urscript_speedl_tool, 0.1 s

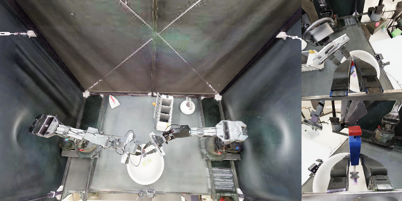R -28 910 94, -85 25 -47, -48 1 88, 22. L -31 824 83, 82 54 -19, -23 1 -97, 0. Camera 1135, 1 90 44, 100 -1 0

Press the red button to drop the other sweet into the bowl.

speedl(in_tool([0.000, 0.000, 0.000, 0.00, 0.00, 0.00]), a=5) # right
rq_move(255) # right
speedl(in_tool([-0.020, -0.002, 0.017, 0.02, -0.03, 0.00]), a=5) # left
rq_move(255) # left
